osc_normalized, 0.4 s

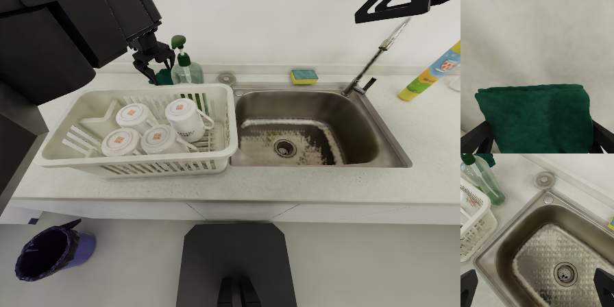R 548 -226 323, 50 53 -68, 65 -75 -11, 99. L 740 263 92, 3 -3 -100, 83 -55 4, 77. Base. Camera 220 24 413, 51 -1 -86, -2 -100 0

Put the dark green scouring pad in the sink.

[-0.020, 0.042, -0.023, 0.069, -0.054, 0.084, -0.98, 0.068, 0.004, 0.333, -0.055, -0.098, -0.312, -0.20, 0.000, 0.000, 0.000]
